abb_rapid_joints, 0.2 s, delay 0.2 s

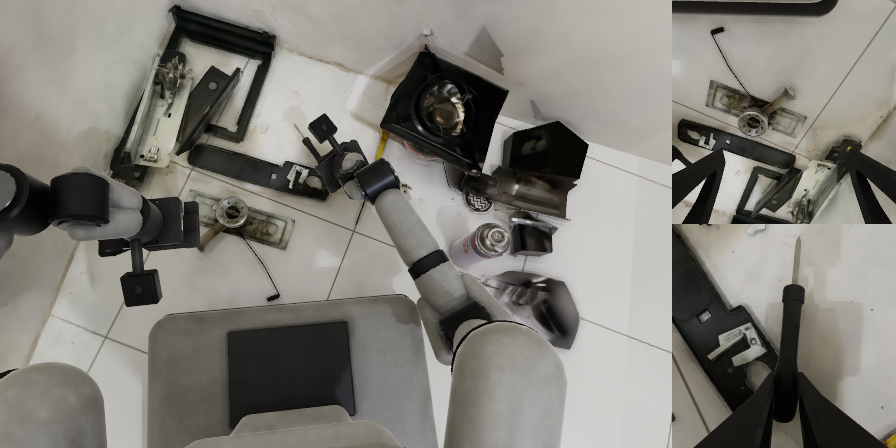R joints -3 20 -23 -95 3 49 -20, 497 -98 69, 44 34 -83, 58 -82 -3, 17. L joints -3 73 -6 -142 -24 -50 -91, 303 180 276, -1 -3 -100, -3 100 -3, 89. Camera 142 -18 937, 24 -10 -97, -9 -99 8
T_ROB_R: MoveAbsJ [-3.0,20.4,-22.6,-94.5,3.2,48.6,-19.6], vmax, fine, tool0;
T_ROB_R: g_MoveTo 16.8;
T_ROB_L: MoveAbsJ [-2.8,73.3,-6.2,-141.7,-23.6,-49.6,-91.2], vmax, fine, tool0;
T_ROB_L: g_MoveTo 89.4;

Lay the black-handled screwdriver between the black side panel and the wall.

T_ROB_R: MoveAbsJ [-8.6,7.1,-16.9,-74.9,-1.6,43.1,-15.8], vmax, fine, tool0;
T_ROB_R: g_MoveTo 0.0;
